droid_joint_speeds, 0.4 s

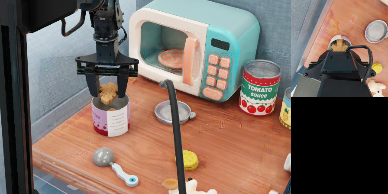R joints 26 12 10 0 65 -6, 304 150 79, 1 0 -100, 52 -85 0, 34. Camera -163 -275 495, 66 49 -57, 60 -80 0

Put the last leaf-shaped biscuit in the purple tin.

[0.00, 0.05, 0.05, 0.00, -0.10, 0.00, 0.37]
